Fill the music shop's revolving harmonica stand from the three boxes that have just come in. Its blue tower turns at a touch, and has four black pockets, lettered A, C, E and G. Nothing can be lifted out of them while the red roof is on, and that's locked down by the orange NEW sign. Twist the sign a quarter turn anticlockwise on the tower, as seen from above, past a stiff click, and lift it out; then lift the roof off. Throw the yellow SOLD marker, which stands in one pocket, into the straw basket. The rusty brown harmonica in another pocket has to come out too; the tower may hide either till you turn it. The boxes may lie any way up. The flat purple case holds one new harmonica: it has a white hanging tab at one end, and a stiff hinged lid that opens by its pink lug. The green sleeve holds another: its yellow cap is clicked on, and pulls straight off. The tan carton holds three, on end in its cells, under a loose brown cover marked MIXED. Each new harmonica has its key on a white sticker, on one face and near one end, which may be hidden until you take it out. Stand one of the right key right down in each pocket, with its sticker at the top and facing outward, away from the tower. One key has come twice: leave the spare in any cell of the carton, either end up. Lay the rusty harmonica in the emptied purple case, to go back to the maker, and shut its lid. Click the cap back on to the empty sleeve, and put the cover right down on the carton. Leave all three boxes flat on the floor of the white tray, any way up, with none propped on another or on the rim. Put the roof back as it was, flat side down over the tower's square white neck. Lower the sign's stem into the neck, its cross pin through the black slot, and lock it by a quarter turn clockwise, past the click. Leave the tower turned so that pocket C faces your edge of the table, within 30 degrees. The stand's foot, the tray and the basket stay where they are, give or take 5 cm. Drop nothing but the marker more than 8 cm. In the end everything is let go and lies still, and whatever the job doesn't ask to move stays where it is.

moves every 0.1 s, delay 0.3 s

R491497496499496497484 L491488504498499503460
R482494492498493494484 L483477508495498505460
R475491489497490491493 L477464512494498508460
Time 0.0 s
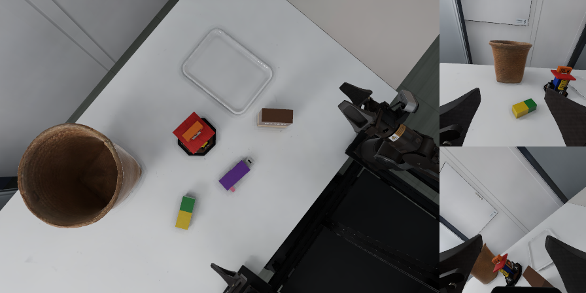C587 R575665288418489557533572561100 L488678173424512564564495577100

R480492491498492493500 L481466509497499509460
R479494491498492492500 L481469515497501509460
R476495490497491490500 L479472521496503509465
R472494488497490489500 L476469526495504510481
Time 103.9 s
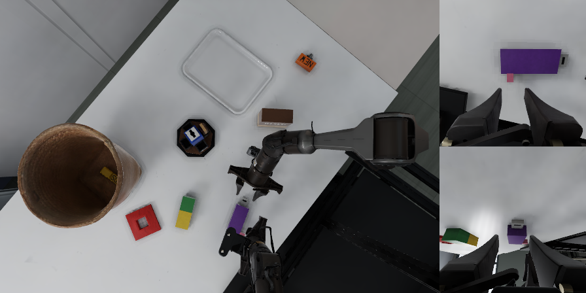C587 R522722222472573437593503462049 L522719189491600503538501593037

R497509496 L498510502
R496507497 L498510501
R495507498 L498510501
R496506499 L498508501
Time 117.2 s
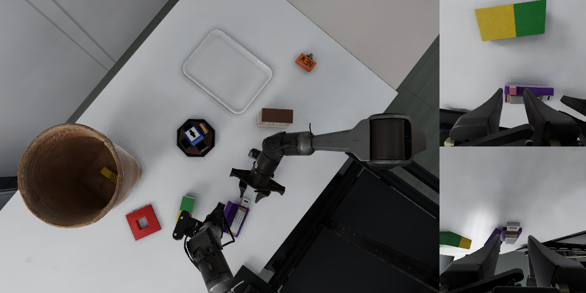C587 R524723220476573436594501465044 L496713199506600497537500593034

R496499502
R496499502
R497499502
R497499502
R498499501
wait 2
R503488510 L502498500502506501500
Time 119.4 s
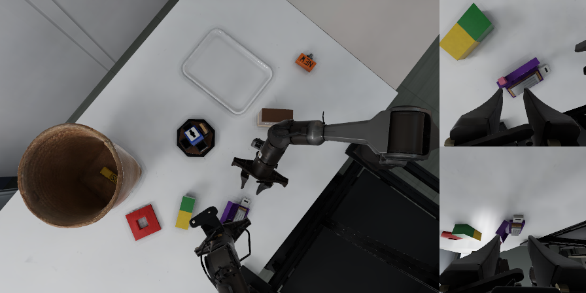C587 R524715227472573437592502462044 L503708200502599512586492550034

R505502498 L513505504507524503500
R505502498 L512505503507524503500
R505502499 L512506503508524503500
R504502499 L512506504508524503500
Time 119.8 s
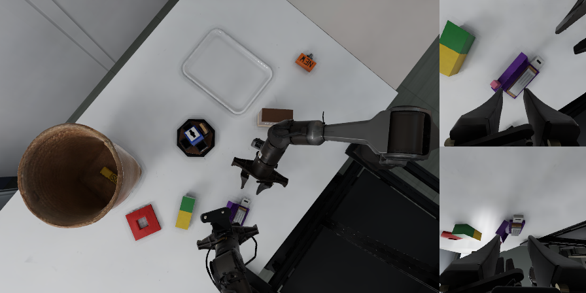C587 R524715227472572437592502462044 L507708201503598518597492524034

R502502499 L512508504508524503500
L512508504507524504500
L512510503507524504500
L512511503507524504500
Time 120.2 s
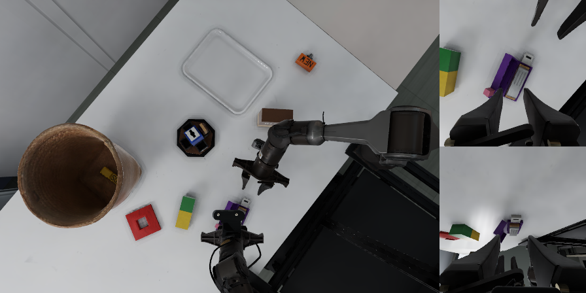C587 R525715227474572436593501463044 L511710201507597525600494496034

L510512503506518502500
L507513504504511501500
L505513503502506501500
L503514502501503500500
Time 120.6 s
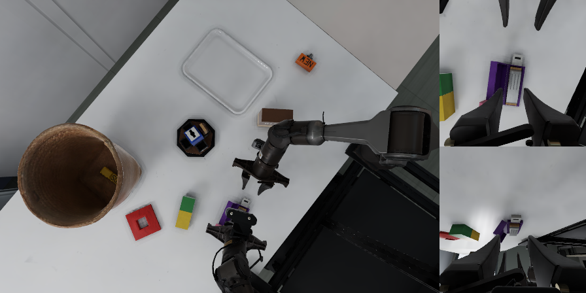C587 R525715227474572436593501463044 L515712202511595530595499469034

L503514501500503500500
L504514501500503500500
L503512501500503500500
L502510500
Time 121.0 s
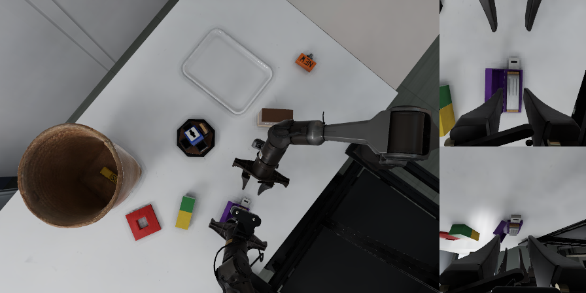C587 R525715227474572436593501463044 L516714204513594532592501460034

L502507499
L501507498
L501506497
L501506498
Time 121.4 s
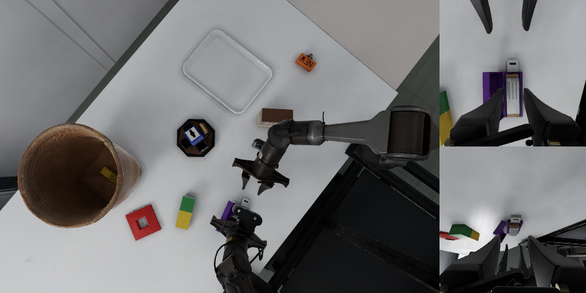C587 R525715227474572436593501463044 L517716205514593533590501457034

L501506497
L501506497
L501506497
L501506498
L501506498
L501505498
L501504498
L501504498
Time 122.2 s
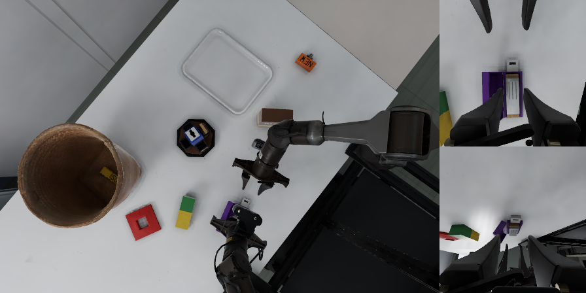C587 R525716227474572436593501463044 L517717205514593533590501457034

L501504499
L501504499
L501504499
L501504499
L500504499
L500503499
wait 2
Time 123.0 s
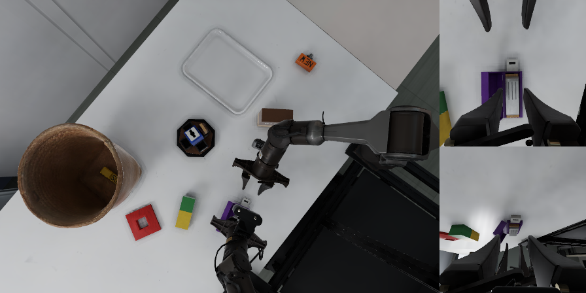C587 R525716227474572436593501463044 L517717204514594532590501457034

hold
L501508502
L501514505
L501512505
L501511505500499500500
L502510505
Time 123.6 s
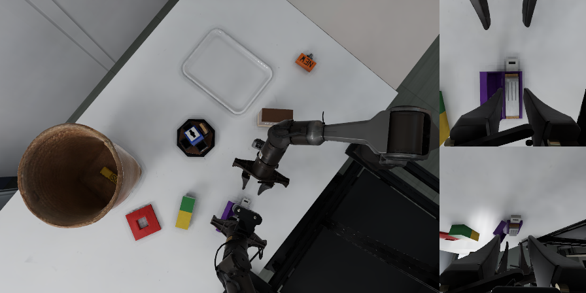C587 R525716227474572436593501463044 L517719205514594532590501457034

L502510504
L501507502
L501506502
L502507503
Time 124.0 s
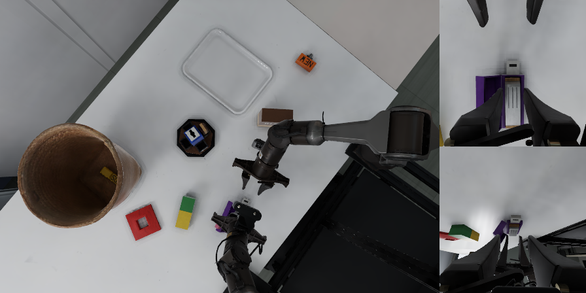C587 R525716227474572436593501463044 L518723206514594532591500458034

L502508503
L502508503
L501506502
L501503501
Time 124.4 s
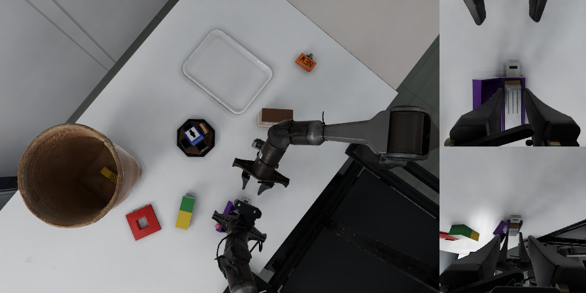C587 R525716227474572436593501463044 L518725207514594532591500458034

hold
hold
hold
L501500499500500500466
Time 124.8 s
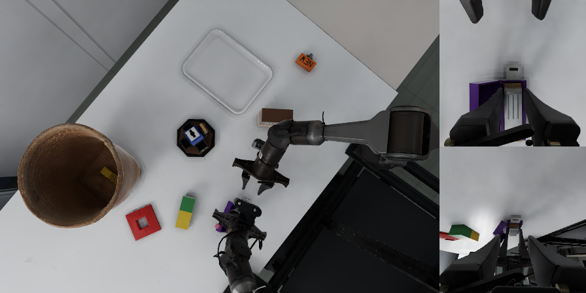C587 R525716227474572436593501463044 L518727208514594532591501458034

L500500499500500500466
L500500499500500499476
L500500499500500499476
L500500499500500500476
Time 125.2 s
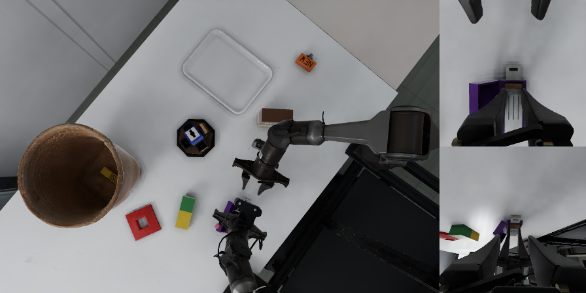C587 R525716227474572436593501463044 L518727208514594532591501458026

hold
hold
hold
hold
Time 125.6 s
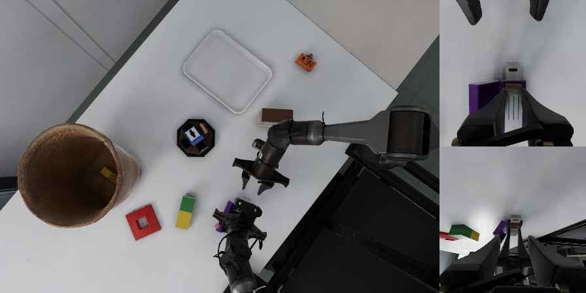C587 R525716227474572436593501463044 L519727208514594532591501458026

R502501506507496504500 L500491499
R504502513513493509500 L500481499
R503502519518491513500 L500474500500497497490
R500500521520490515500 L501469503500496495490
R497497522520489516500 L501470507500490490490
R496496522520489516500 L499472509499486487490
R496495523521489516500 L499473510499483485490
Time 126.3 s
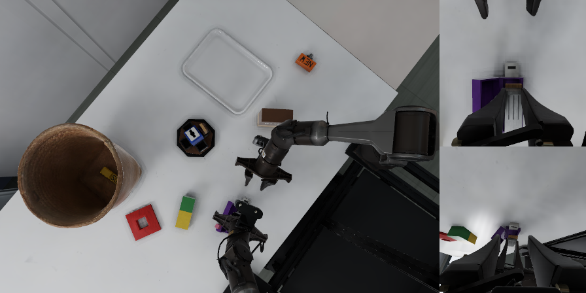C587 R527717231474578443595511471044 L519723207515594531591499459026

R495493523521489516500 L500473511499482484490
R495492523521488516500 L501473511499482483490
R494490523521488517500 L502473511500482483490
R493488522521488516500 L502472511500482483490
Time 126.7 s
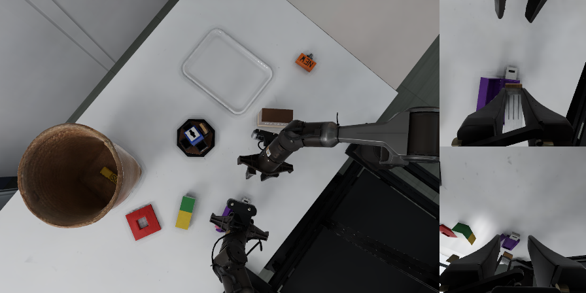C587 R528718237468584456595529487044 L518716209522592532595486474026

R492487522521488516500 L501472512500481483490
R491485521521488516500 L501472512500481483490
R491484521521487516500 L501472512500482483490
R490482520521487516500 L501471512500482483490
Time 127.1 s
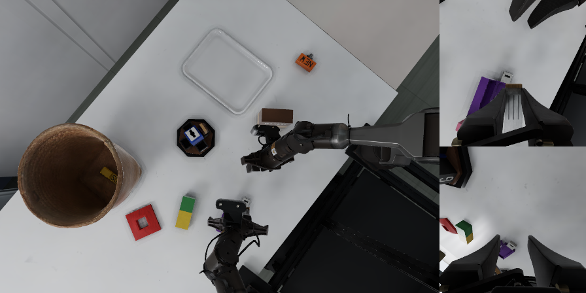C587 R527716244461587469590543507044 L519710211531588535595469494026

R490481520521487516500 L501470512500482483490
R490479518521487517500 L501470511500482483490
R490478518521487517500 L501471511500482483490
R490476516521487516500 L501470511500482483490
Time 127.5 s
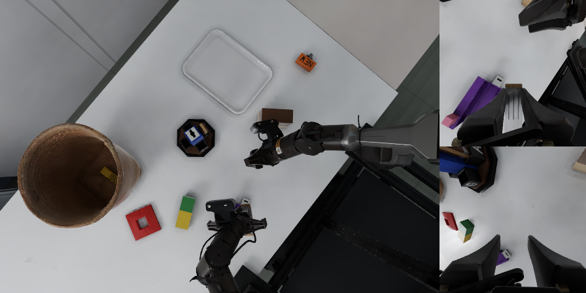C587 R526713250453586481581551529044 L519703214538583540587453515026

R489475515521487516500 L501470511500482483490
R489474514521487516500 L501470511501482483490
R490473513522487516500 L501470511501483483490
R490471511522487516500 L501469511501483483490
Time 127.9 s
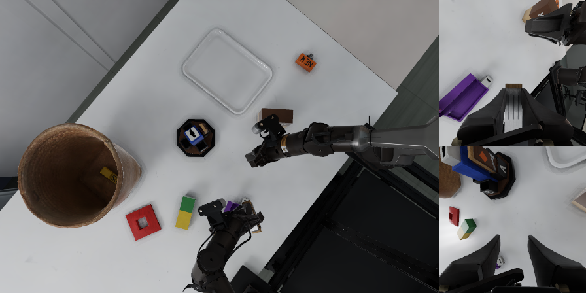C587 R525709255443582491568553551044 L519697216543577547572439534026

R490470510522487516500 L500469511501483483490
R491476507515491513500 L500475508501488488490
R493482504509495509500 L500482506502494494490
R494486502504498506500 L500487504502498498490
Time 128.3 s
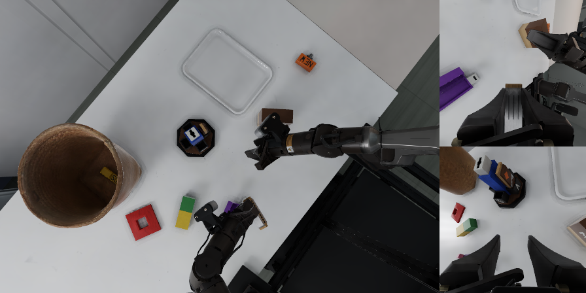C587 R523703258434575498552548571044 L519691219546570555551429549026

R495488502502499505500 L500489503
R495488502502499505500 L500489503503500499490
R495488502502500505500 L500489503503501500490
R495488502501500505500 L500489503503501500490
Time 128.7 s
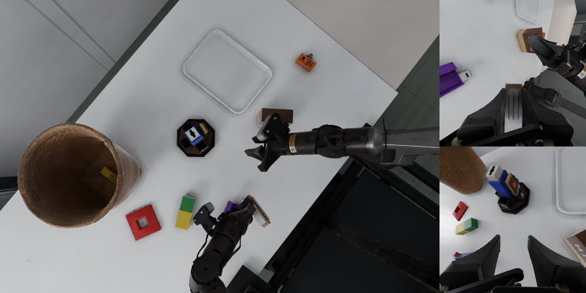C587 R523701259430572500545543578044 L519689220546568558541426554026

R495488502501500505500 L500489503503501500490
R495489502501500505500 L501489502503501500490
R495489502501500505500 L501489502503501500490
R495489502501500505500 L501491502
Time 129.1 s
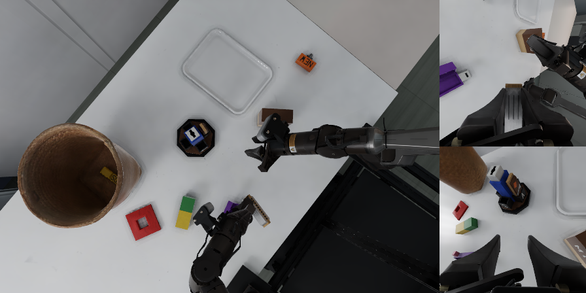C587 R522701259430572500544543579044 L519689220546568558541426554026

R495489503501501505500 L500493502
R495489503501501505500 L500493502
R495489503502501505500 L500493502
R495489503502501505500 L500493502
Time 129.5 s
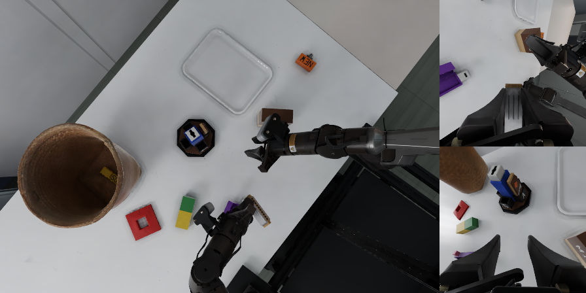C587 R522701259430571500544543579044 L519688220546567558541426553026

R495489503502501505500 L500493502
R495488503501501505500 L500493502
R495488502501500505500 L500494501
R495488502502500505500 L500496501
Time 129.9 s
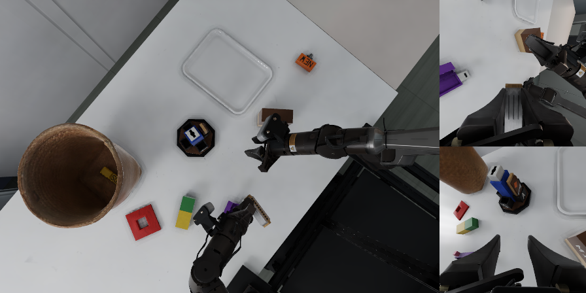C587 R522701259430571500544544578044 L519688220546567558541426553026

R495489502502500505500
R495489503501501504500
R495489503501501504500
R495489503501501505500
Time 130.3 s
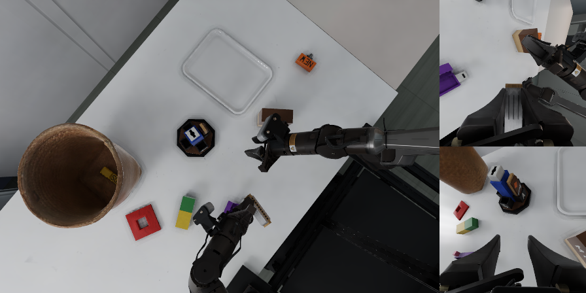C587 R522701259430571500544543579044 L519686220546566559541425552026

R494482503507497508500 L500493502500494494490
R493475505514492512500 L500486505499488489490
R493469505519489515500 L500482507498484485490
R493467504521487516500 L501481507497482483490
R493466502521487517500 L500481507497482483490
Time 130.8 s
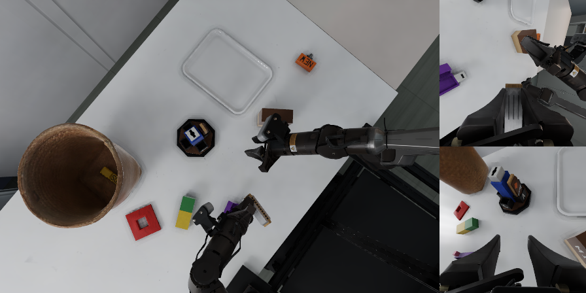C587 R522700259429570501542542580044 L519685221546565561538424552026

R494465500520487517500 L500481507497482483490
R495465497519487517500 L499482508497481483490
R495464495519487517500 L498482509498481484490
R497464493520487517500 L497482509498480484490
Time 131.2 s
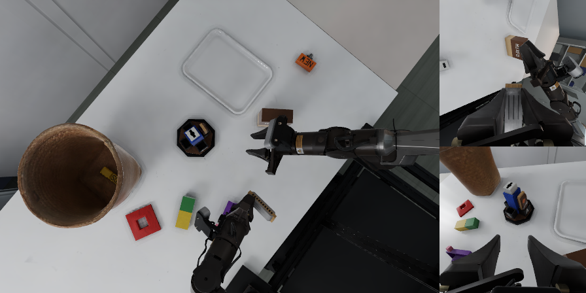C587 R522693260420561504525527593044 L520678223545558568513421560026

R498464491521487517500 L498483509497481484490
R499465490521487517500 L499490506497487488490
R500465489520487518500 L499497503498493494490
R502465487520486518500 L499500502500497499490
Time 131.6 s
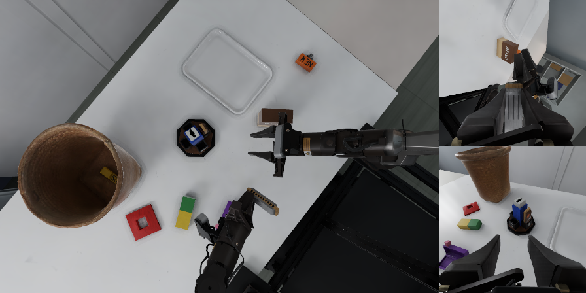C587 R522686258413549502509511599044 L519671226539552576486422561026

R504465484520486518500 L499501502
R506466482520486518500 L499501502
R507467481520487518500 L500502501
R509468480519487518500 L500503501
